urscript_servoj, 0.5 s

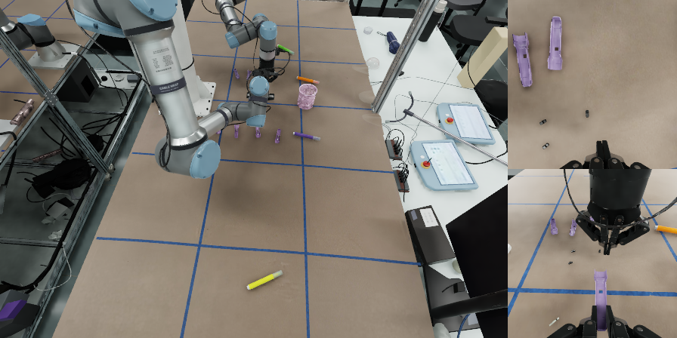R joints 29 -65 87 -28 119 -4, 386 -68 84, 0 64 -77, 100 -1 0, 16. L joints -27 -132 -90 -91 -109 -149, 406 75 55, 0 0 -100, 98 -21 0, 4. Camera 419 -1125 1005, -3 56 -83, 100 7 1
servoj([0.5140, -1.1313, 1.5160, -0.4932, 2.0698, -0.0620]) # right
rq_move(210) # right
servoj([-0.4798, -2.3016, -1.5774, -1.5802, -1.8980, -2.5972]) # left
rq_move(244) # left

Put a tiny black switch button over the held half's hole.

rq_move(254) # right
servoj([-0.4346, -2.5020, -1.5260, -1.4439, -1.8680, -2.8225]) # left
rq_move(255) # left
